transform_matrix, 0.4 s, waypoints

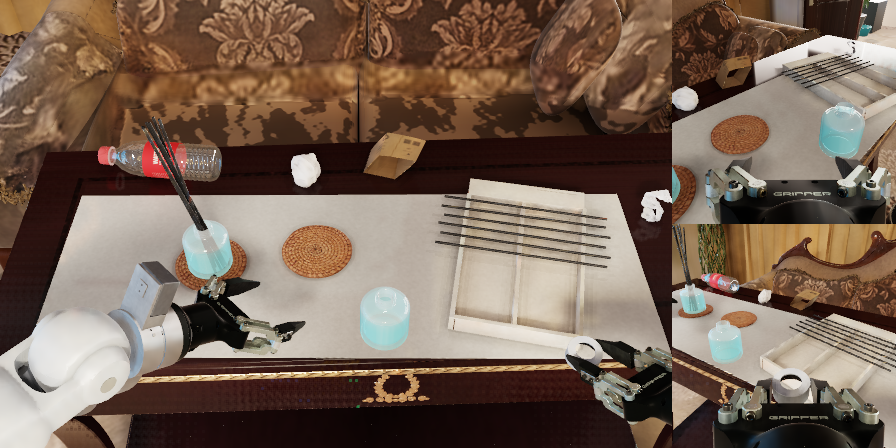R 516 -276 131, 77 45 -45, 51 -86 0, 40. L 622 93 92, 60 -62 -50, -72 -69 0, 90. Camera 8 -3 886, 69 2 -72, 1 -100 -2
right matrix: 0.384 0.508 0.771 0.516 0.228 -0.861 0.454 -0.276 0.895 0.001 -0.447 0.131; gripper: 0.040
left matrix: 0.346 -0.721 0.601 0.622 -0.363 -0.693 -0.622 0.093 0.865 -0.003 -0.502 0.092; gripper: 0.090

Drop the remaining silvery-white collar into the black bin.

right matrix: 0.386 0.501 0.775 0.487 0.225 -0.866 0.447 -0.332 0.895 0.002 -0.447 0.104; gripper: 0.028
left matrix: 0.302 -0.797 0.523 0.599 -0.401 -0.603 -0.689 0.032 0.865 -0.002 -0.502 0.086; gripper: 0.095
